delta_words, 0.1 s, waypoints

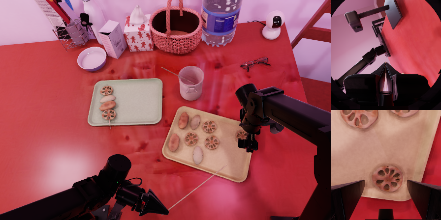R 214 751 301, 0 100 -1, 21 1 98, 71. L -62 676 52, 87 30 -39, -14 91 40, 1. Camera 778, -8 87 49, 100 9 0

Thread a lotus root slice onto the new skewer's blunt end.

R left 2 down 11 away 1 tipaway 0 close 2 L right 0 tipaway 0 close 1
